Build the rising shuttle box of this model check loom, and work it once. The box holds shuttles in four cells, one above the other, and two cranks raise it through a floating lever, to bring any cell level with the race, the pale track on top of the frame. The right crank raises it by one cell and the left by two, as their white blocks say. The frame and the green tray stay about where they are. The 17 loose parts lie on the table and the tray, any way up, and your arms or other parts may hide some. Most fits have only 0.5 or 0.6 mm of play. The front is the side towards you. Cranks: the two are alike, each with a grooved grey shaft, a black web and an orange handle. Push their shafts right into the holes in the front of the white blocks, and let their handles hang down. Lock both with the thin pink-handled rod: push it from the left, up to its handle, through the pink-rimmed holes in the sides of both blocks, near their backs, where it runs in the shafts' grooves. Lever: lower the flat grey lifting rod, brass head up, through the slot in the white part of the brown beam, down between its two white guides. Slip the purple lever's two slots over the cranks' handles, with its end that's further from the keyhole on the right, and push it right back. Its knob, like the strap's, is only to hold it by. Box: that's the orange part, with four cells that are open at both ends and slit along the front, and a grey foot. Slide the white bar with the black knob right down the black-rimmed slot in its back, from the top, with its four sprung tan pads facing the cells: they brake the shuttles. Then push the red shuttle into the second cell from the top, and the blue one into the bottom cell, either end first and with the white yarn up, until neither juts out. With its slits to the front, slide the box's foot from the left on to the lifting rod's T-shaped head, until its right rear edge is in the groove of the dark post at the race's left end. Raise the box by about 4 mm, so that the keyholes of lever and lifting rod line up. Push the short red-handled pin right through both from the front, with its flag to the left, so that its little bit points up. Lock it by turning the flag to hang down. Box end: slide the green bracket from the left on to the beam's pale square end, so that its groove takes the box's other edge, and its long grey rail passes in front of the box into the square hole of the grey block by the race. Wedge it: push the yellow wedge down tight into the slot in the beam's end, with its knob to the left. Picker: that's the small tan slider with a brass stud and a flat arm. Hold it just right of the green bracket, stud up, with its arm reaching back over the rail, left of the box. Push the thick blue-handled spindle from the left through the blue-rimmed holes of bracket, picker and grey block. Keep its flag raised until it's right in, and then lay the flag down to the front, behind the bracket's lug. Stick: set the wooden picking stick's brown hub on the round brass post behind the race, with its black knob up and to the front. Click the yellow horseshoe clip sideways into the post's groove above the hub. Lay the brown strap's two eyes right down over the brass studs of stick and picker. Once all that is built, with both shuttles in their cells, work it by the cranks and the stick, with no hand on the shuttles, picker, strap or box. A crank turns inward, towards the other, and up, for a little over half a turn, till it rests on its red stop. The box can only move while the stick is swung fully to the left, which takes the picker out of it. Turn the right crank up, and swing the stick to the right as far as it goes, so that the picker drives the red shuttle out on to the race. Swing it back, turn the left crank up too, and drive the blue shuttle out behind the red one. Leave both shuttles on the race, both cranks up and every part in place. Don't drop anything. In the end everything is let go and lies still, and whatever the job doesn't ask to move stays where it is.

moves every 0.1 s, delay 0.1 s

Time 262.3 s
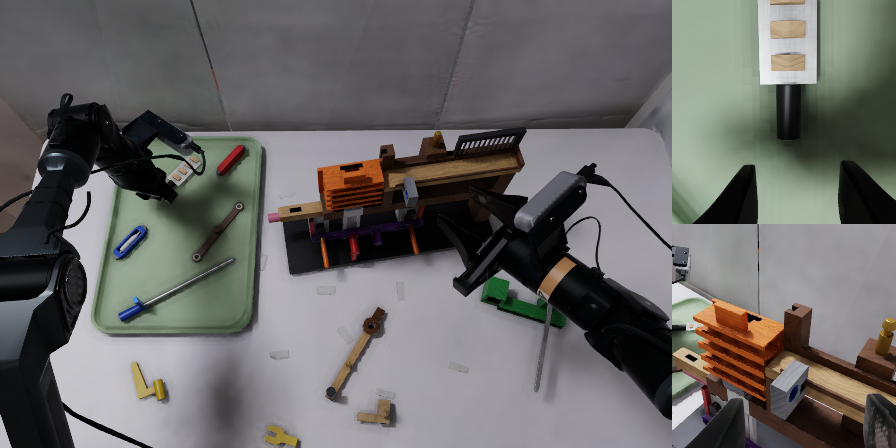C566 R535648324436525573574494567051 L420703359509599513582500443035

R494496498 L500497504
R493496498501498502500 L500497504
R493496497501498502500 L500497504
R493496497501498502500 L500497504
R493496498 L500498503
R493496498 L500498502
R493496498
